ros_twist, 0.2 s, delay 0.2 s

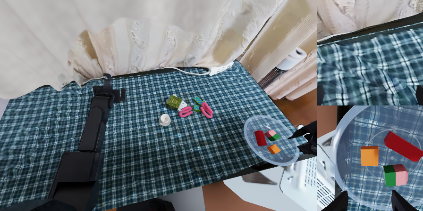R 311 -502 118, 0 0 -100, 93 37 0, 46. L 607 260 62, 84 6 -54, -2 -99 -14, 99. Base. Camera 216 24 573, 50 -1 -87, 0 -100 1

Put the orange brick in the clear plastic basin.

finished: true
